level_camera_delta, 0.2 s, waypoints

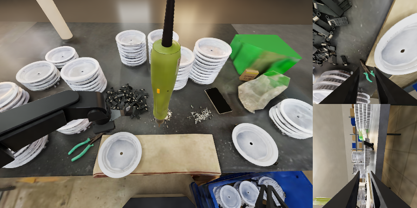R 401 503 -32, 19 0 98, 0 100 0, 25. L -193 461 178, -10 100 -2, 33 1 -94, 34. Camera 539, 1 84 54, 100 -1 0

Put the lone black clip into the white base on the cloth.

R500500500500500500501 L477503537498504506501
